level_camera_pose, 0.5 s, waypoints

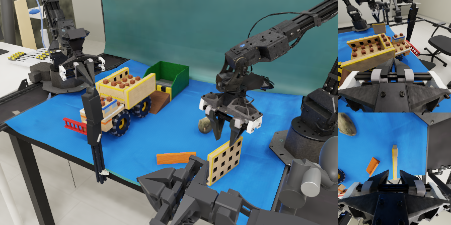R 141 428 597, -2 100 0, 69 1 -73, 32. L -253 404 880, 55 35 -76, -81 0 -58, 0. Camera 546, 0 51 86, 100 0 0
R535607399498600500569501427032 L437601470555535424419500442000

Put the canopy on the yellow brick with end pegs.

R536613400500600500569500428032 L437601470555535424419500441000
